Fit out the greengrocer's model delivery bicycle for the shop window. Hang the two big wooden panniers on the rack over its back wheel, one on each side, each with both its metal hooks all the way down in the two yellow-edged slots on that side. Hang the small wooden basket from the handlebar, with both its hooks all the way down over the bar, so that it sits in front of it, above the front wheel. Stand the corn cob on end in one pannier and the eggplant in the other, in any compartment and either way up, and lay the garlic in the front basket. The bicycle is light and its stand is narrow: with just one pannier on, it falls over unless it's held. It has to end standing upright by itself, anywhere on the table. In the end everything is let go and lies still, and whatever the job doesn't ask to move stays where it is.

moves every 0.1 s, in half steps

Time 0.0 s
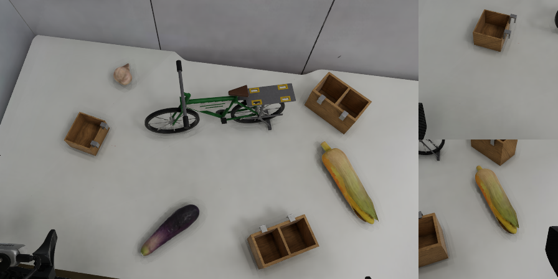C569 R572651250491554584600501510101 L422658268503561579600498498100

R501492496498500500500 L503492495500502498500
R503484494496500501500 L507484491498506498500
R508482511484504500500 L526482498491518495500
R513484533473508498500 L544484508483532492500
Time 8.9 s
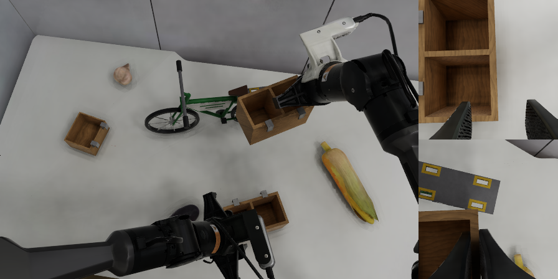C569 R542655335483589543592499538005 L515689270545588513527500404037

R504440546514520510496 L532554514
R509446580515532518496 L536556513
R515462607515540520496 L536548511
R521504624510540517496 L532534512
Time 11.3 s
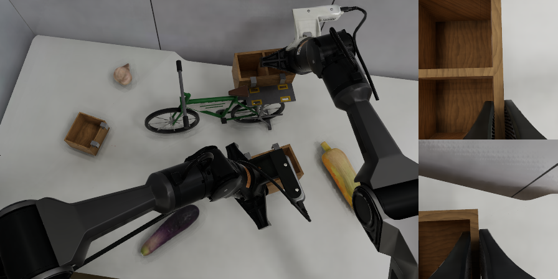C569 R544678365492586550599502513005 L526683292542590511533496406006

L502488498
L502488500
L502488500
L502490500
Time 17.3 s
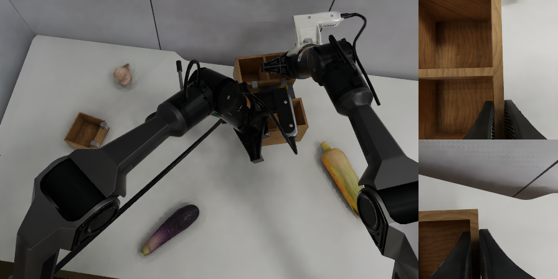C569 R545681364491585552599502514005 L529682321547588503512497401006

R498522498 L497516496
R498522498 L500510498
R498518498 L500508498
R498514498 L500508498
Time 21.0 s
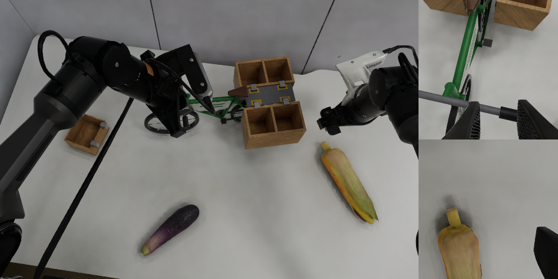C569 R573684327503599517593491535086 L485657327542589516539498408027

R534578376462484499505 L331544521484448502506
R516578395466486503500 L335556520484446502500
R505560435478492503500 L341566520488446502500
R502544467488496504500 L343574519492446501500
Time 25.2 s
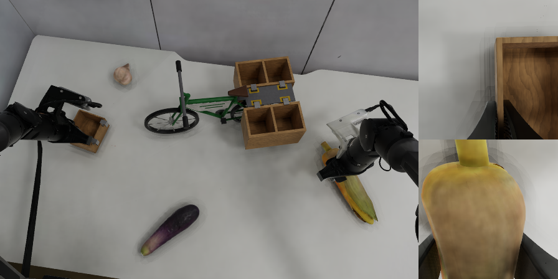C569 R577713309500600498591501542046 L416711336513594533594500465003

hold
hold
R500486500 L500488500
R500474500 L500476500
R499444508504500499490 L502444500
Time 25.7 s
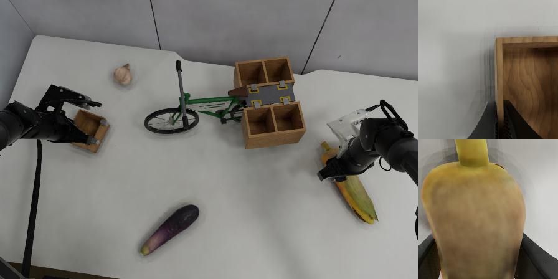C569 R577712309500600498591501542046 L417710336513594532594499465003

R496416515508500499490 L502416502502498500498
R485392551528504500490 L529390504497488494498
R473384580545506502490 L553378505491480491498
R464380608561508504490 L579380499485470494498
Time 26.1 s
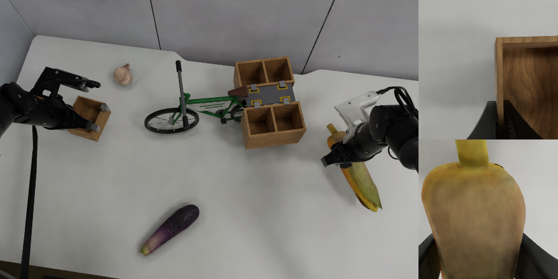C569 R576698317500599511592495538046 L423694338515594530595494470003

R460376624571508504490 L590386492482466498498
R459370629577508506490 L589402488485466508498
R461364626578506508490 L585414486490466514498
R460356619580504507490 L577426489498468518498
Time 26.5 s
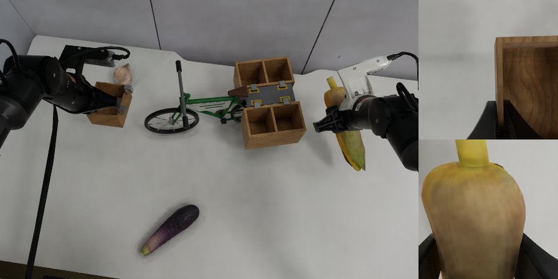C569 R570680336498588548594486529046 L440678337507597523599496486003

R457350613580502509490 L570432493504470518498
R448342604581498513490 L566438493510470517498
R441336597581494515490 L566442495514470514498
R424336583580488521490 L568458495518472512498
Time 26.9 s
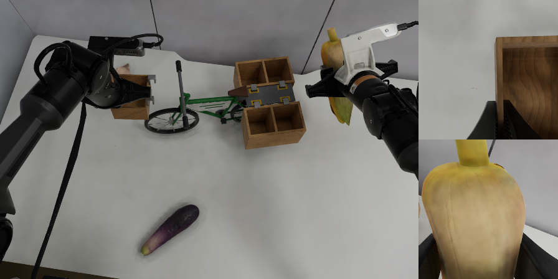C569 R564663351495566575596482522046 L451670335496596526600505499003

R413338572580484525490 L570472497517472508498
R402354554573476532490 L553496501513478506498
R395372541566472537490 L537510505508484503498
R394416524550468542490 L513510506506492503498
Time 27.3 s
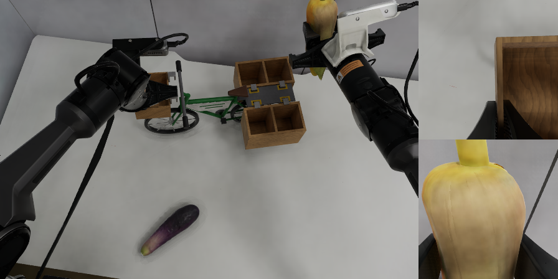C569 R548641363477527594596490526046 L463668334489594532599508511003

R399450512537468537490 L501504508504496501498
R428480504524476527490 L497500508
R453500498514482516490 L497498508
R475502495509490507490 L497498508
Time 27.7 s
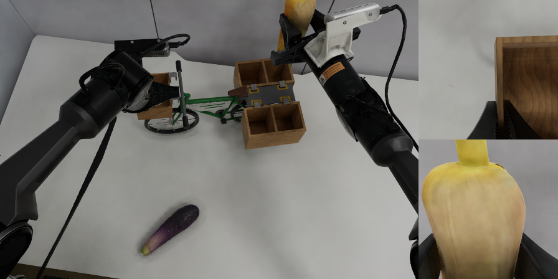C569 R538640365464512593593501536046 L463668334488594532599508512003

R485496494506494503490 L497498508
R489488493506496501490 L497500508
R489484493506496501490 L499500506
R491484493506496501490
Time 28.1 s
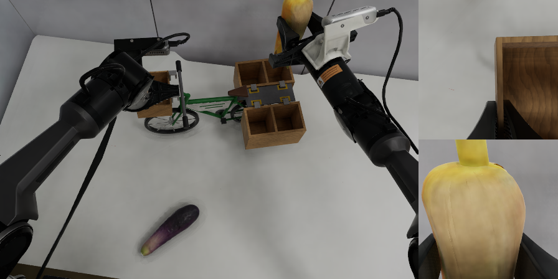C569 R538641365463511592593502537046 L463668335488594533599508512003

R491484495506496501490
R493486495
R495488497
R497492496
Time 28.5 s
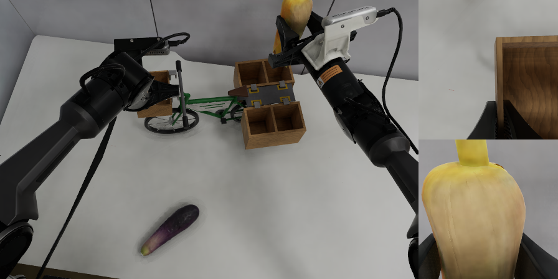C569 R537640365462509592592502538046 L463668335488593533599508513003

R498492498
R498494498
R498494498
R498496498
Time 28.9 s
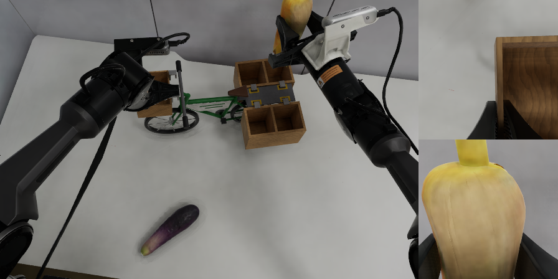C569 R537640364462509592592501538046 L463668335488593533599508513003

R500496500
R500498500
hold
hold
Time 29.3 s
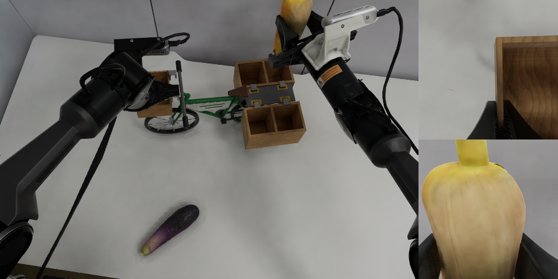C569 R537639364462509592592501538046 L463668335488593533599508513003

R500510500 L507504495
R500522500 L515508492
R500542500 L519512489498498500498
R500560500498502502490 L523512489
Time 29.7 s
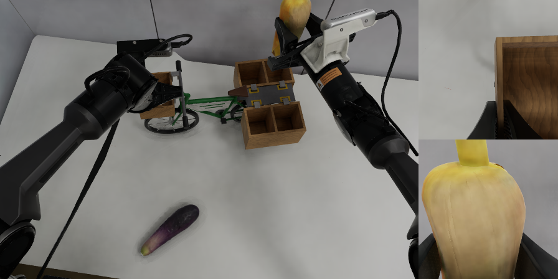C569 R536641364461507592592501539046 L464669335488594533599508514003

R502574502 L517510492
R503578504 L511508494
R503576504 L508506497
R503572504 L506506497
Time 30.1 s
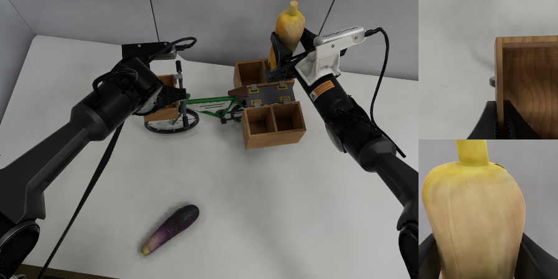C569 R536652363461508592592502539046 L466671334487594532599509514003

R505568503 L506508497
R505564503 L506508497
R506556501 L506512497
R506548501 L505512495
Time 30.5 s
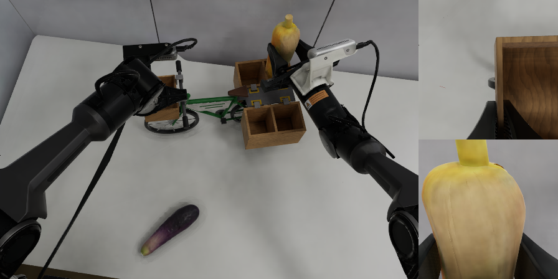C569 R536660363461508592592502539046 L466672334487594533599508514003

R506540503 L503516495
R506538503 L503520495
R506530503 L501516496
R506526501 L501510496
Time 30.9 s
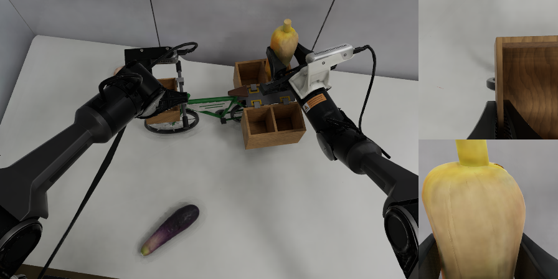C569 R536662363461507592592501539046 L466674334487594533599508514003

R506522501 L501504496
R506522501 L502502498
R506522501
R506522501 L501502496
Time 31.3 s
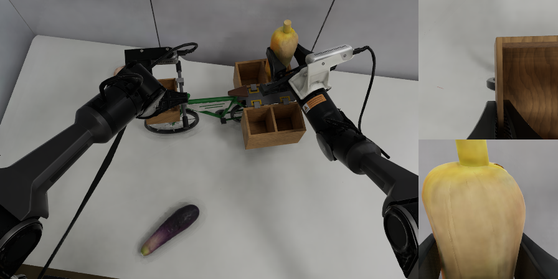C569 R536663363461507592592502539046 L466674334487594533599508514003

R506518501 L501502496
R504508501
hold
hold
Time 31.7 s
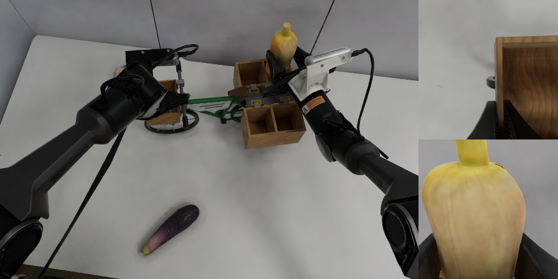C569 R536665363461508592592502539046 L466675334487594532599509514003

hold
hold
R500498500500500500528 L502506502501500490498
R500500500500500500528 L504514501501500480498
R500500500500500500520 L502510502502500482518
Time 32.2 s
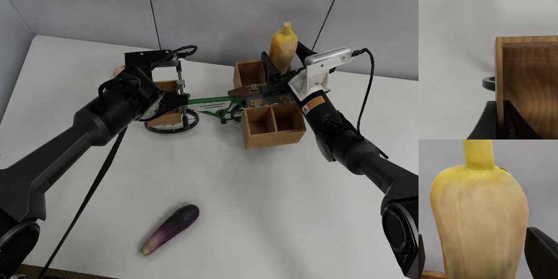C569 R536665363461508592592502539071 L467676334492594533599504514005

L502506500500500488518
L500500500499500494512
L498496500
L498496498
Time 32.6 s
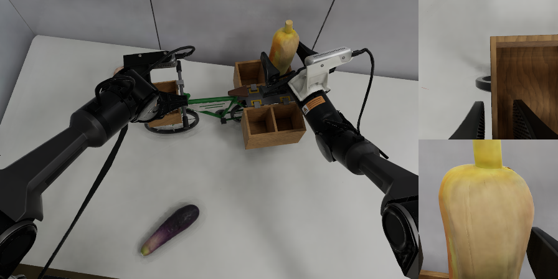C569 R536665363461508592592502539072 L468677334495594533599501513019

L498494498
R503498492 L496496499
R507498481 L498496500
R517496459 L497488496
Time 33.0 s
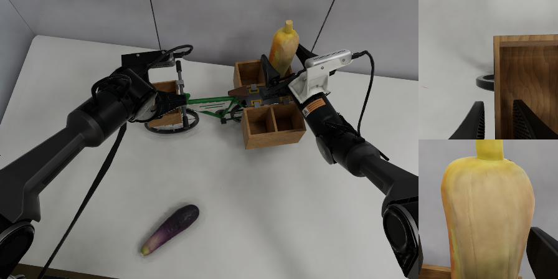C569 R537666361461509592592502539072 L467677333496594533599500514019

R525490444 L501478492
R532484427500500500500 L502452482
R535482415496502503500 L502430473
R514484421477504507500 L487418512508494501500
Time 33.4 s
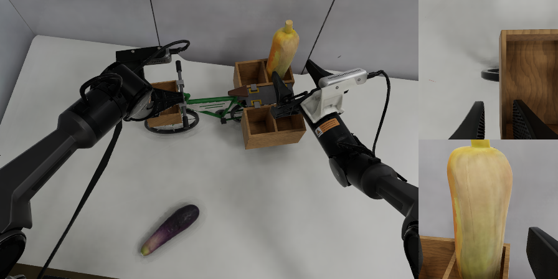C569 R542665350463512592593504537072 L466670332495594533599500515019

R493488432459508514500 L473418550516488500500
R473496447442510520500 L447450598514482500533
R457506449435512523500 L423484630509476505533
R446514447429514524500 L417548630497482506540
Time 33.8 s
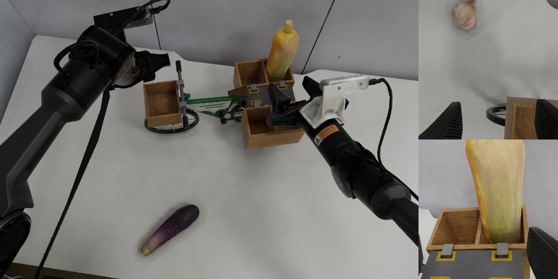C569 R537663340465535587593523528072 L459661348493591540597496524056

R442510443429516524500 L421596618487490506528
R436510432427518524505 L438634595484498502516
R435510424425520524505 L455648583488504500505
R431514410424520520505 L468638565494506499500
